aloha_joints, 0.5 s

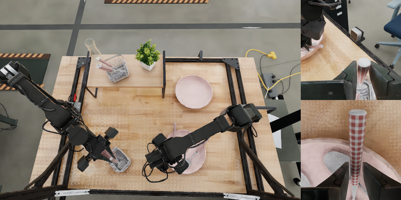R joints 28 133 107 -65 -1 -15, -193 -63 35, 1 -1 -100, 76 66 -1, 16. L joints -39 67 42 -9 0 -1, -228 177 192, -52 -65 -56, -78 62 1, 14. Camera -271 9 910, 38 3 -92, 2 -100 -2
[-0.681, 1.174, 0.728, -0.153, 0.007, -0.022, 0.17, 0.481, 2.324, 1.871, -1.142, -0.012, -0.265, 0.20]

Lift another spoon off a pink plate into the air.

[-0.680, 1.148, 0.758, -0.209, 0.007, -0.022, 0.42, 0.480, 2.319, 1.932, -1.207, -0.017, -0.266, 0.00]
